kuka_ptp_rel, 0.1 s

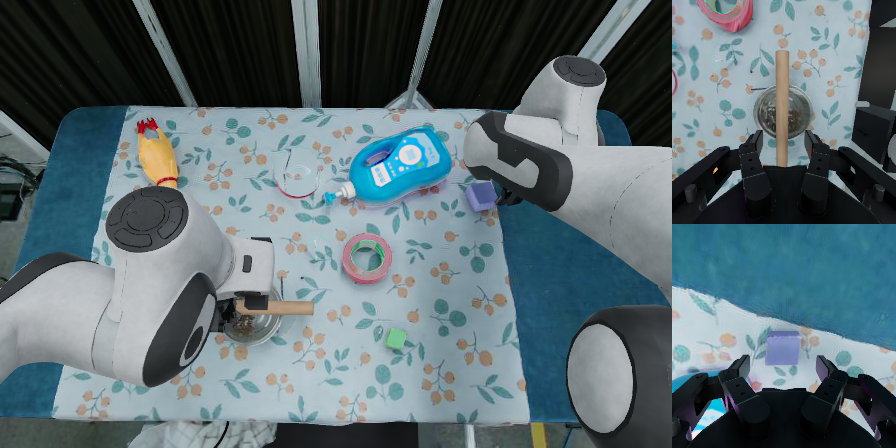R joints -10 34 3 -103 -2 136 23, 651 -332 85, 0 0 -100, -96 -29 0, 79. L joints -8 -19 -7 -156 -3 136 32, 372 152 192, 0 0 -100, -100 -2 0, 51. Camera 241 -16 844, 37 1 -93, 4 -100 0

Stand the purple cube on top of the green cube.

R: PTP_REL {A1 0.06, A2 0.17, A3 -0.05, A4 0.02, A5 0.03, A6 0.20, A7 0.00}
R: GRIP(79.2)
L: GRIP(50.7)
